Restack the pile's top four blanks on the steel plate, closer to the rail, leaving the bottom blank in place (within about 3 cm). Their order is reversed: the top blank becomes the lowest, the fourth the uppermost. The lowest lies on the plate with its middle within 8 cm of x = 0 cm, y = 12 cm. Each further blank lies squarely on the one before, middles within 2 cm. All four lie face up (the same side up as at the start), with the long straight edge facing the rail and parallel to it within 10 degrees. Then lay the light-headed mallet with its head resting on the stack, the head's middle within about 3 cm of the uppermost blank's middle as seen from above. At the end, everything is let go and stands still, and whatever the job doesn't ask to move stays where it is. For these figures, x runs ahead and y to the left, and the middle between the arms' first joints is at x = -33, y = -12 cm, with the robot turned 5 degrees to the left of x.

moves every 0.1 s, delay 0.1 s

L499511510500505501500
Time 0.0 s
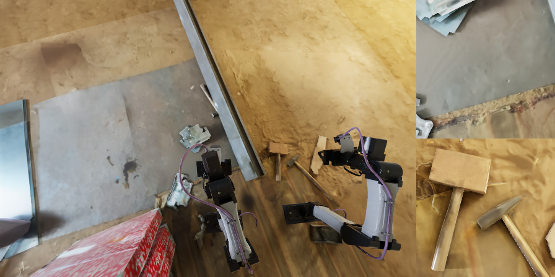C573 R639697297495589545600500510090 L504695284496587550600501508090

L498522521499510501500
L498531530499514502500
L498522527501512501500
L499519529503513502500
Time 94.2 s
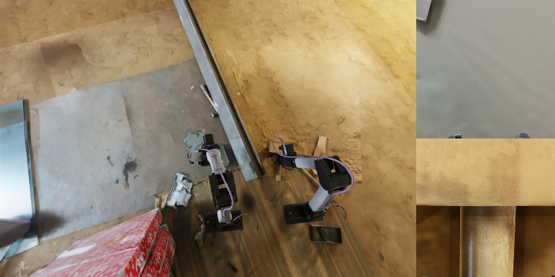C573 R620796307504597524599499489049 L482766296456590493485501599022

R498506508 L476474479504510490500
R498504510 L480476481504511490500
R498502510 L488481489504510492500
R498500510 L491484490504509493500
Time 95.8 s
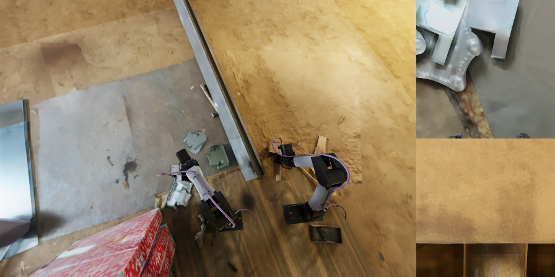C573 R620799309503597525599500489049 L467757276475597494501507600022

L498486508507500501500
L498486508507500501500
L498486508507500501500
L498488507506500501500
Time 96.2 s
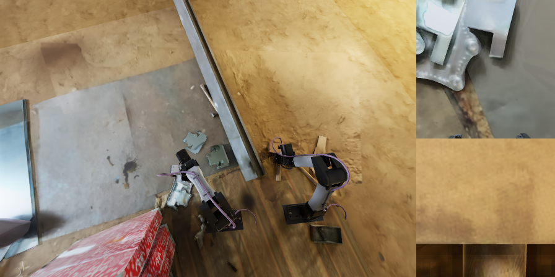C573 R620799309503597525599500489049 L467756277475597495502505600022

L498492506504499500500
L498497505
L498498504
L499499502
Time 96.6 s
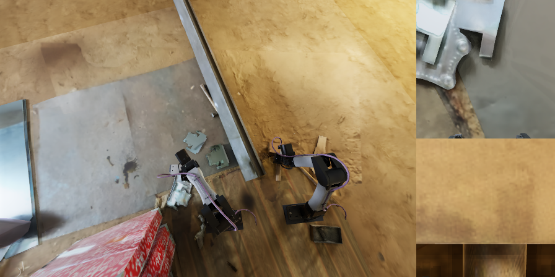C573 R620799309503597525599500489049 L467754278475597499502501600022

L499501501
hold
hold
hold
L500502499
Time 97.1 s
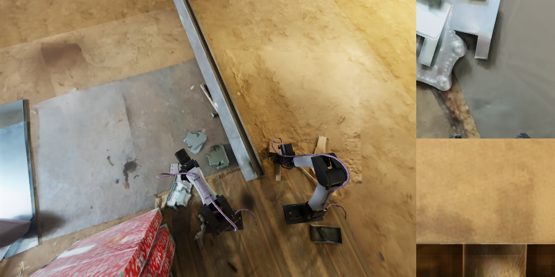C573 R620799309503597525599500489049 L466753279475597500502500600022

L500502499
R500500500500500500460 L500502499
R500500500500500500460 L500502499
R500500500500500500470
R500500500500499500476
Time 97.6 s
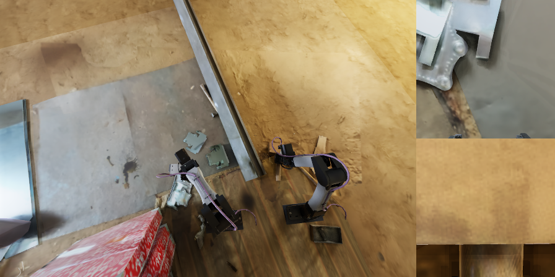C573 R620799309503597525599500488025 L467753278475597500502501600022

R499500500500499500476
R499500500500499500476
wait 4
R499484500
R498467500
R490448499500497500490
R481433501502495500490
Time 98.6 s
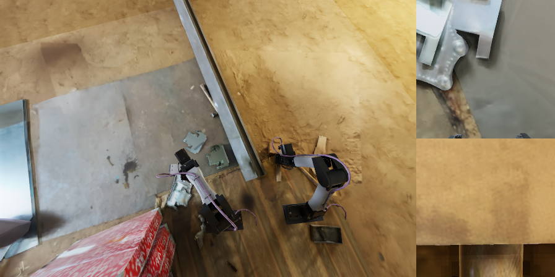C573 R620797307503598522599499488025 L467754278475597500501501600022

R469425505504493500490
R460425505504491500490
R458428500503491500490
R460430496501492500490
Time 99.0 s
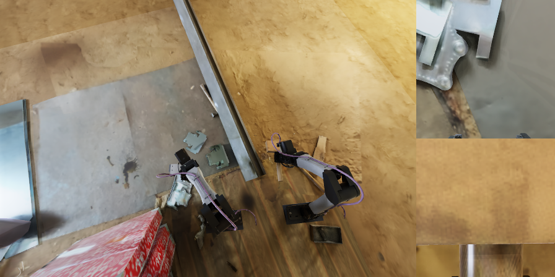C573 R610777308500597524600500499025 L467754278475597500501501600022

R458435493501493499490
R454438493501493499490
R454450493502494500490
R458460493503495500490
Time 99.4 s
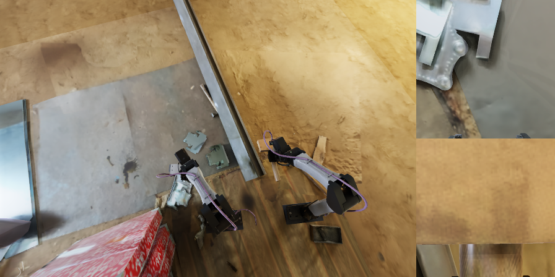C573 R594761306497598522599501513025 L467754278475597500501501600022

R462468495503497500490
R475476498503499499490
R472483501504499499490
R468488501504499499490
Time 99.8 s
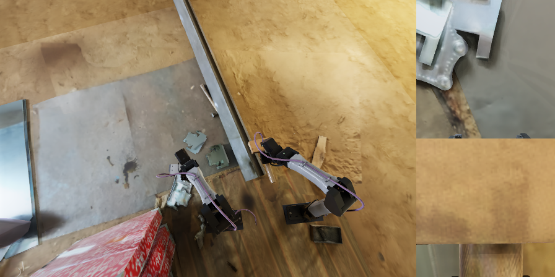C573 R581754303494598521598501521025 L467754278475597500501501600022

R460489501504498499490
R466487503505498501490
R466485504506499502490
R465485504506499501490
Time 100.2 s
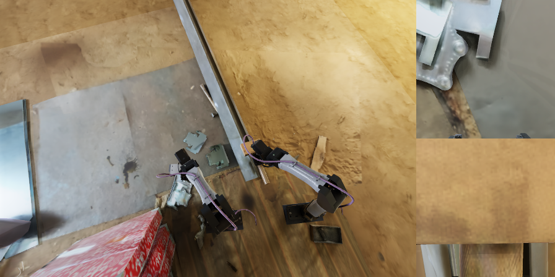C573 R570755301494598519596500527025 L467754278475597500501501600022

R457487504506498501490
R464487504506498501490
R465487502505498502490
R466486502505498501490
